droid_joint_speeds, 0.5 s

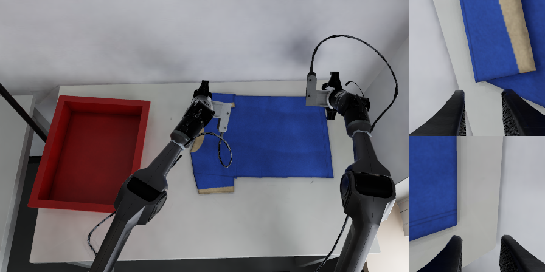R joints -11 135 -109 11 32 -108, 599 -374 80, 63 -3 -78, 78 0 63, 28. L joints -33 147 -140 21 49 61, 585 25 66, 66 -2 -75, -74 18 -65, 27. Camera 12 17 1035, 42 0 -91, 0 -100 0

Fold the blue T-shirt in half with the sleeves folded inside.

[0.14, -0.21, 0.01, -0.14, 0.34, 0.31, 0.70, 0.10, -0.51, 0.48, -0.33, 0.15, 0.03, 0.70]
